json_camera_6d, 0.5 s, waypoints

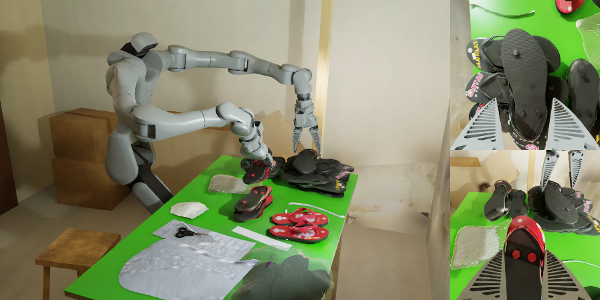R 149 64 1853, 27 49 83, 93 10 -36, 75. L 372 3 2054, 12 95 30, -92 -1 39, 103. Camera 859, 0 -94 -34
{"right": {"position": [0.149, 0.064, 1.853], "rotation": [0.261, -0.865, 0.429, 0.927, 0.101, -0.360], "gripper": 0.075}, "left": {"position": [0.372, 0.003, 2.054], "rotation": [-0.372, 0.324, -0.870, -0.921, -0.008, 0.390], "gripper": 0.103}}

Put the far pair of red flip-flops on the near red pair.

{"right": {"position": [0.127, 0.122, 1.799], "rotation": [0.272, -0.868, 0.416, 0.920, 0.108, -0.377], "gripper": 0.034}, "left": {"position": [0.372, 0.003, 2.054], "rotation": [-0.371, 0.324, -0.870, -0.921, -0.007, 0.391], "gripper": 0.104}}
